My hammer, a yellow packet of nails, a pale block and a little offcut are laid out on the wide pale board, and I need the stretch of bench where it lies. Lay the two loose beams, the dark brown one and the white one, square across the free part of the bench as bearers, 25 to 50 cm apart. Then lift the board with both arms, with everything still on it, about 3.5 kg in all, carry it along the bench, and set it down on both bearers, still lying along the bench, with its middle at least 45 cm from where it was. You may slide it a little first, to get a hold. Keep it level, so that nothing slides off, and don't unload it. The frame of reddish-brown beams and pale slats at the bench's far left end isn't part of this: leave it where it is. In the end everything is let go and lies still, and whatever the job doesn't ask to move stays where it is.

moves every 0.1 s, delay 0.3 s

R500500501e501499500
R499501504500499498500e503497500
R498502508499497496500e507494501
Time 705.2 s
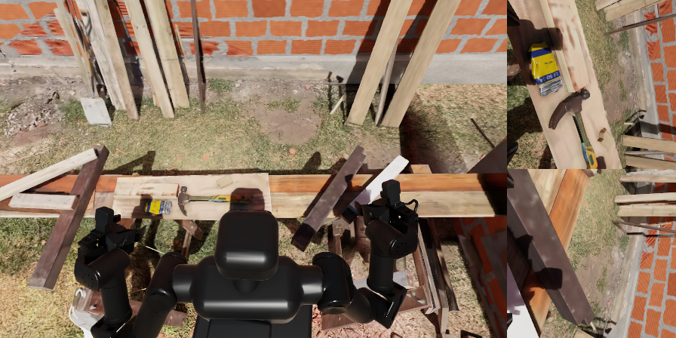C557 R604751389471557577593498536105e598768295 L386754366529558576593503463105e398767271

R496504512499495494500e511491501
R494505517499494493500e514488501
R492507519499493492500e516486501
R489508521499493492500e518483502
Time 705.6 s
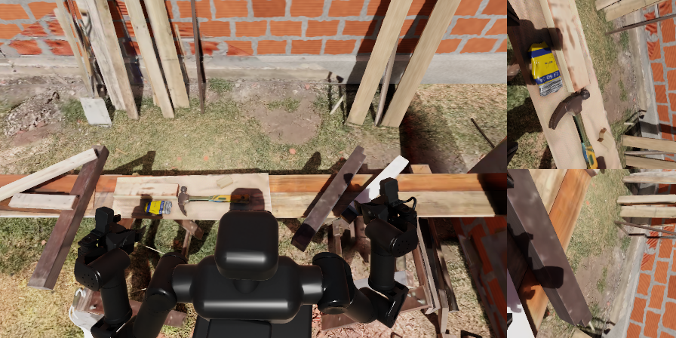C557 R603751392472558576592494539105e600767296 L386754366529558576593503463105e398767271

R487509522499493492500e520480502
R484509522499492492500e521478503
R483510522500492493500e520476503
R481512521500493494500e520474503
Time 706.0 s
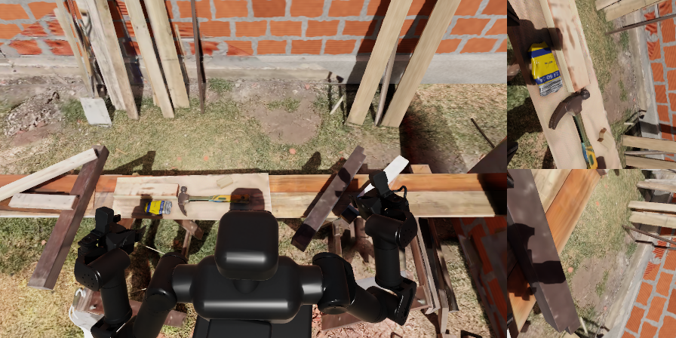C557 R600753400471562573587484547105e606761296 L386754366529558576593503463105e398767271

R481513519500495495500e520472504
R481514517500496497500e519471505
R483514515499497499500e517471505
R486515513e515470506
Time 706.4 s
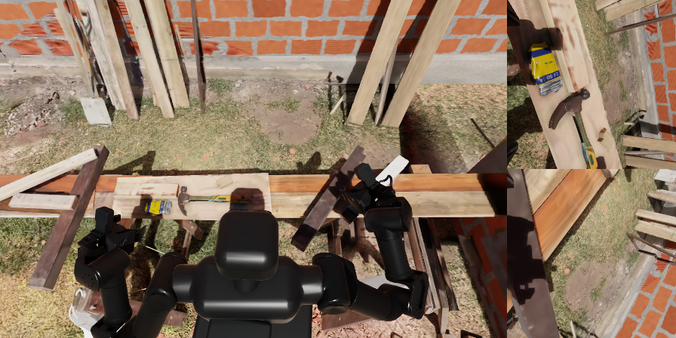C557 R592756410470563571580476555105e614751297 L386754366529558576593503463105e398767271

R489514511499502500500e514470506
R493514508498504500500e512470506
R497514506497506501500e510471506
R501513506497507501500e508473506
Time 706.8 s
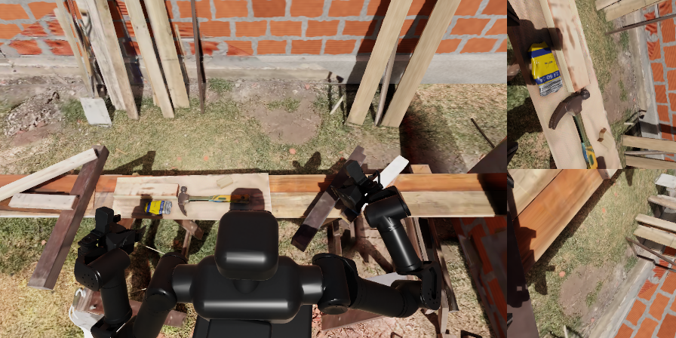C557 R585760416469563571579475557105e620740300 L386754366529558576593503463105e398767271

R504513505497507501500e507476506
R506511503497508500500e505479505
R508510502497508500500e504481504
R507508501498506500500e503485503
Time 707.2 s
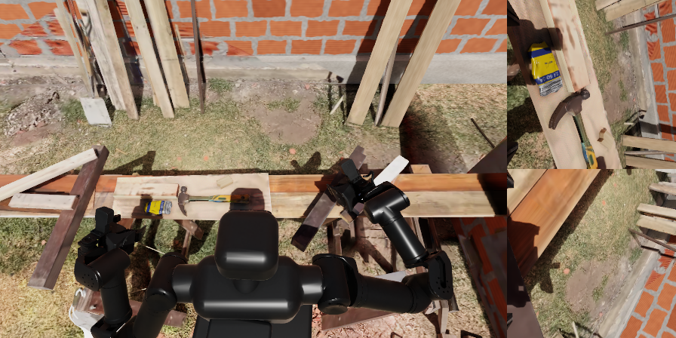C557 R584764419474564572584478550105e624729302 L386754366529558576593503463105e398767271

R507506501499505500500e502489502
R505505500498503500500e501494501
R503503500e500497501
hold
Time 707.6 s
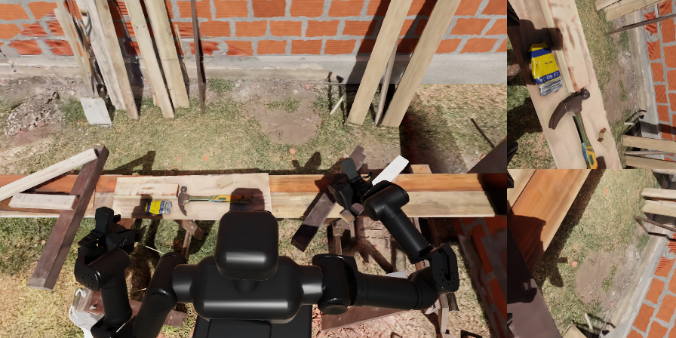C557 R586767420481566573588479542105e626722303 L386754366529558576593503463105e398767271

hold
hold
hold
R499499501501501500500e500502500
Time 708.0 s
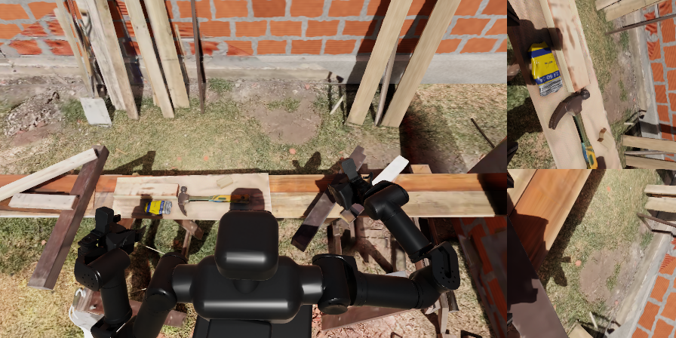C557 R587768420482567572589480541105e626721304 L386754366529558576593503463105e398767271

R493497504503502502500e499502501
R483493507505502505500e499503503
R477490510506504507500e499502506
R474486511507507509500e499502508
R473484512507509511500e498502509
R475484511506511512500e498502510
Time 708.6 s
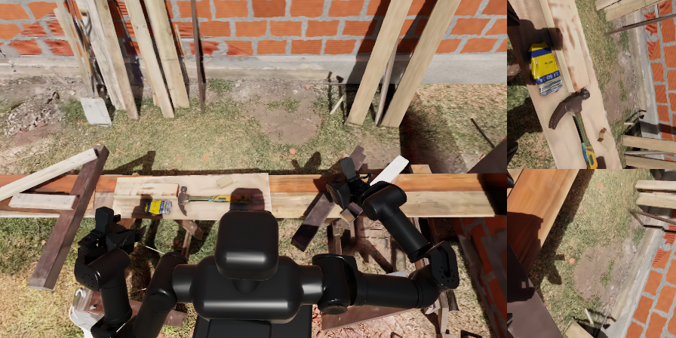C557 R584766423482562576592482536105e626721305 L386754366529558576593503463105e398767271

R480486508504515513500e498501511
R485490505501518513500e498500512
R492496501498520513500e498499512
R498502496495521512500e498498511
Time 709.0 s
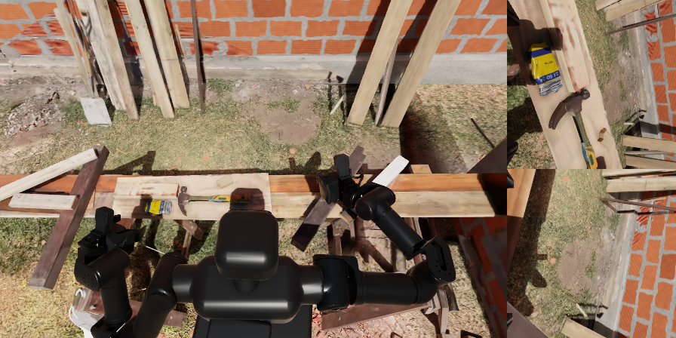C557 R575760427487553584598495519105e625722308 L386754366529558576593503463105e398767271

R504509490492522510500e498497510
R508514484489522508500e498497510
R510518479487522506500e499496509
R511519476486520505500e499496508
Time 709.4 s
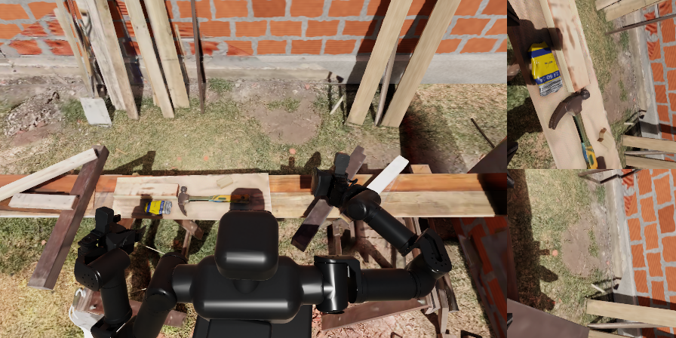C557 R575761427504556583598512487105e625722312 L386754366529558576593503463105e398767271

R510518475486517504500e499496507
R509515477488515502500e499496505
R506511481491511501500e499497504
R502506488495505501500e500498502
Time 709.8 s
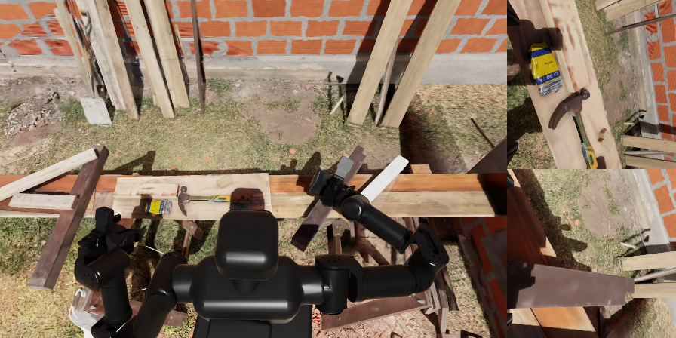C557 R580769418523572565588514454105e624720316 L386754366529558576593503463105e398767271

R499501496e500499501
hold
hold
hold
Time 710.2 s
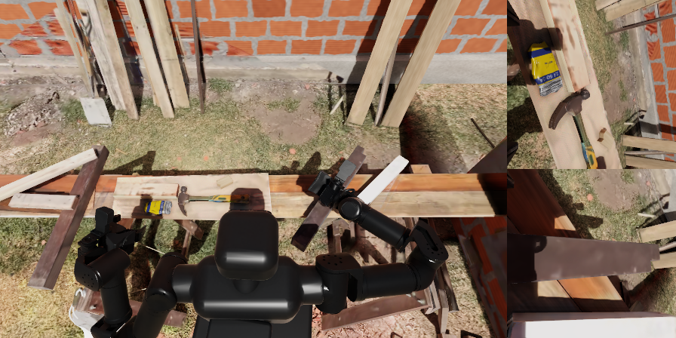C557 R583773411530579554580510441105e624719317 L386754366529558576593503463105e398767271

hold
R502512503497500500500e498504506
R508539511491501500500e493510516
R514559515486500500500e489514525
R513550512488500499500e490510522
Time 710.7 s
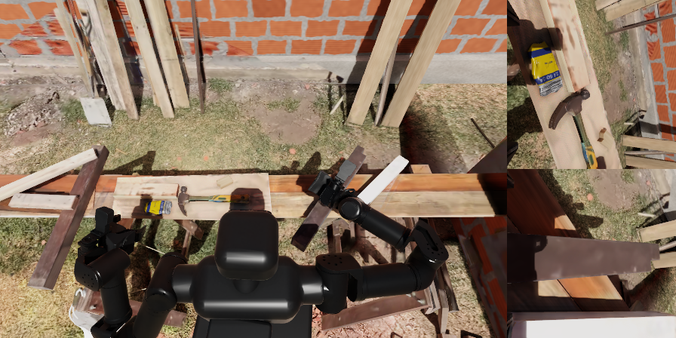C557 R583773411530580553580509441105e624720318 L386754366529558576593503463105e398767271

R508523507495501499500e495504511
R502504503
hold
hold
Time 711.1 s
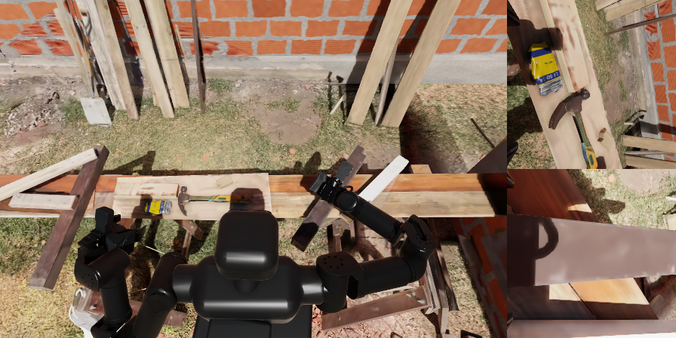C557 R587791415530586540580500440105e621723324 L386754366529558576593503463105e398767271

hold
hold
R500500501500500500460
R500500501500500500460
R500500500500500500460
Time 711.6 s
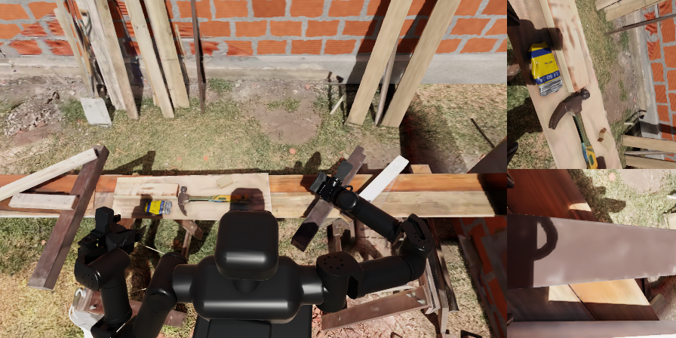C557 R587791415530586540580500440105e621724325 L386754366529558576593503463105e398767271

R500501500500500500460
R500501500500500500460
R500501500500500500460
R500501500500500500460
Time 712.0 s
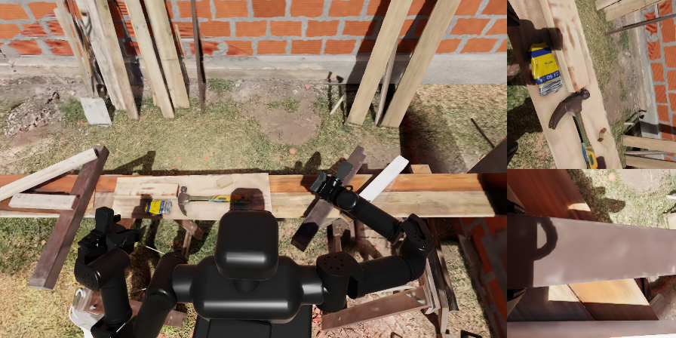C557 R587791416530586540580500440065e621724325 L386754366529558576593503463105e398767271

R500500500500500500460
R500494500
R500488500
R500483500
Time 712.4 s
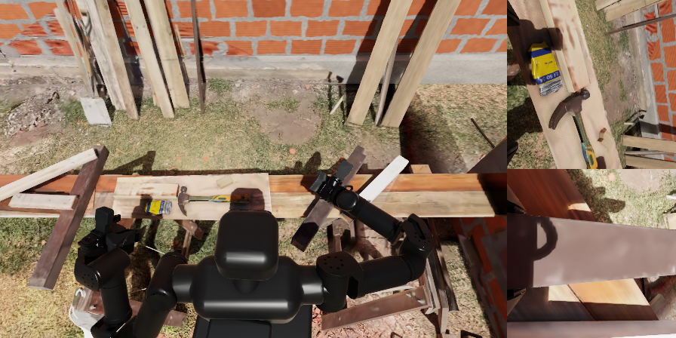C557 R587791416530586540580500440064e621723325 L386754366529558576593503463105e398767271

R500478504
R500473507
R501475510504500500490
R501481510504500500490
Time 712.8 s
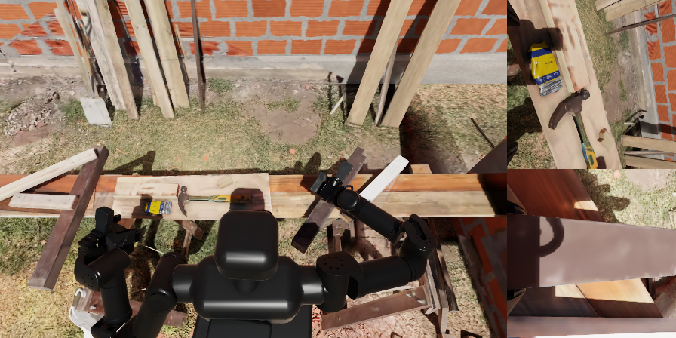C557 R587791413530588537580498440064e621723324 L386754366529558576593503463105e398767271

R502486508503500500490
R502487508503500500490
R502487508504501500490
R501489507503501500490
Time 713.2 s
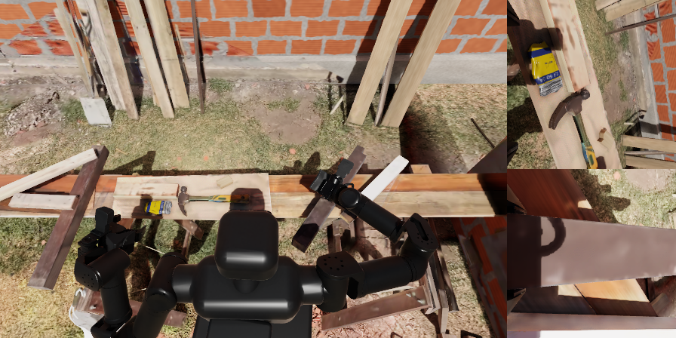C557 R587788413529588537581498441064e621722324 L386754366529558576593503463105e398767271

R500494503
R500498501
hold
hold
